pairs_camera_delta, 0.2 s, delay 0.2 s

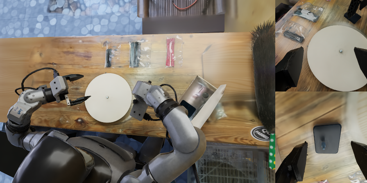R 47 26 679, 17 15 97, -87 -43 22, 69. L -198 -18 639, 85 -26 46, 38 90 -20, 79. Camera 708, -19 -13 -97

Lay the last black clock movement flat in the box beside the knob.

R: position x=+7 y=+0 z=+18 rotation rx=+0.6 ry=+0.6 rz=-0.1 grip=+1 | L: position x=+0 y=+0 z=+0 rotation rx=+0.0 ry=+0.1 rz=+0.1 grip=+1
